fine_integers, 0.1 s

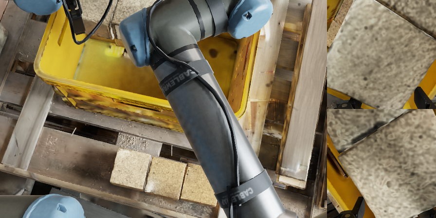R 521 21 353, -9 0 -100, 88 -47 -8, 72. L 513 285 353, -9 0 -100, -84 -53 8, 72. Camera 129 -19 1151, 27 7 -96, 25 -97 0
52123,2125,35251,-26547,-15870,1248,7211,51291,28501,35275,27087,-14946,-1227,7165

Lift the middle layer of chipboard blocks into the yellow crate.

52396,2821,35347,-26453,-15884,1133,7118,51605,28222,35303,27006,-14986,-1144,7157
